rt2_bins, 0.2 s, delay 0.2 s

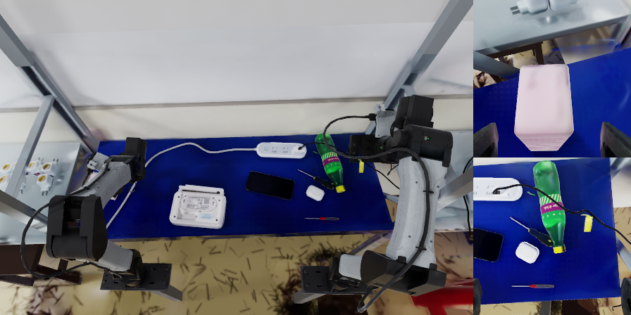R 278 -353 319, 48 1 -88, 0 -100 -2, 98. L 287 436 116, 17 78 -61, 97 -23 -2, 71. Camera -132 -18 972, 51 2 -86, 2 -100 -1

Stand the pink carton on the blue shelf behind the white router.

0 128 128 128 128 128 128 0 128 132 123 126 129 127 73
